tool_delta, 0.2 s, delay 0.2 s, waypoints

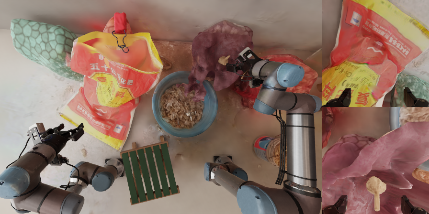R 410 709 273, -13 87 48, -97 0 -25, 88. L -414 656 -55, 0 88 48, -100 0 0, 87. Camera 1095, 1 100 5, 100 -1 0

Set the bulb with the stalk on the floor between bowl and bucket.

R501508585500500500500
